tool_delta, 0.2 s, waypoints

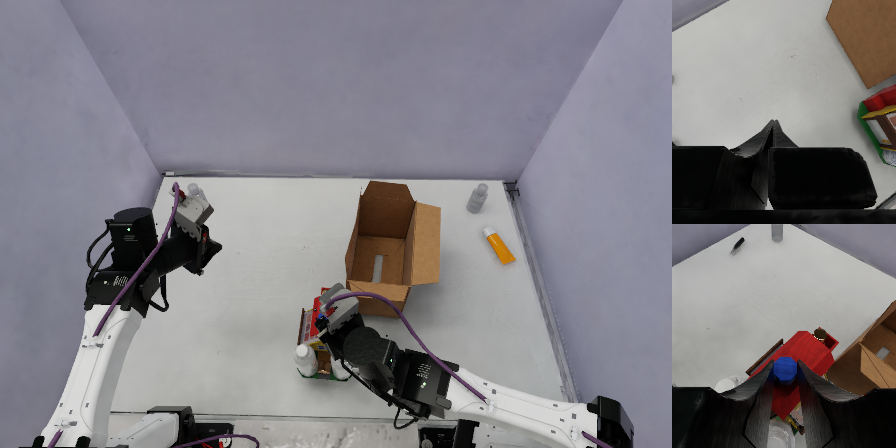R -31 729 280, -60 29 75, 77 -5 63, 20. L -257 707 430, 51 47 72, 81 0 -58, 0. Camera 980, -1 83 56, 100 1 0

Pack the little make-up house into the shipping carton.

R514498500501507505480 L500500500500500500500
